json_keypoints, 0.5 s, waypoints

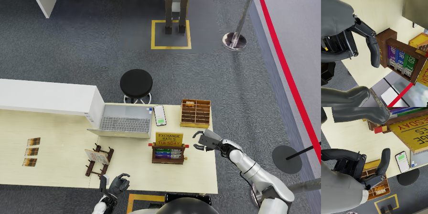R 445 -122 336, -11 82 -55, 98 1 -18, 41, tips 71 87 125, 68 127 145, 46 91 76, 21 106 83, 1 113 79. L 255 226 206, 30 -91 30, -83 -9 55, 30, tips 59 -107 102, 57 -137 124, 32 -104 59, 13 -114 66, -8 -116 61. Camera 71 36 1385, 47 3 -88, 6 -100 0
{"right": {"points": [458.4, -220.5, 402.5, 414.8, -122.0, 341.5, 474.5, -121.1, 330.5], "thumb": [70.6, 86.6, 125.2], "index": [68.2, 127.1, 144.6], "middle": [45.8, 90.6, 75.6], "ring": [20.7, 105.8, 83.2], "little": [1.1, 113.3, 78.8]}, "left": {"points": [219.9, 334.9, 169.5, 234.5, 224.0, 219.9, 276.2, 228.3, 192.2], "thumb": [59.2, -107.0, 102.4], "index": [56.6, -136.7, 124.1], "middle": [31.9, -103.6, 59.1], "ring": [12.9, -113.7, 66.1], "little": [-8.3, -115.6, 61.1]}}

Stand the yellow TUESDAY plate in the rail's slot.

{"right": {"points": [441.6, -249.6, 408.6, 395.9, -151.1, 348.0, 460.0, -150.3, 336.0], "thumb": [70.5, 86.7, 125.1]}, "left": {"points": [219.7, 334.9, 169.5, 232.4, 223.8, 220.8, 278.0, 228.6, 190.8], "thumb": [59.1, -107.2, 102.2], "index": [56.6, -136.5, 124.0]}}
